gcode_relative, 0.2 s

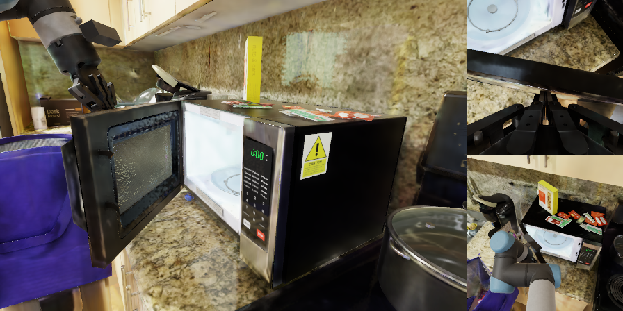R 529 82 265, 29 -30 -91, -73 -69 -1, 1. Camera 323 -449 349, 70 66 -28, 69 -72 3

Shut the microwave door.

G91 G1 X25.9 Y-30.4 Z0.3 A0.0 B0.0 C6.9 S0.3
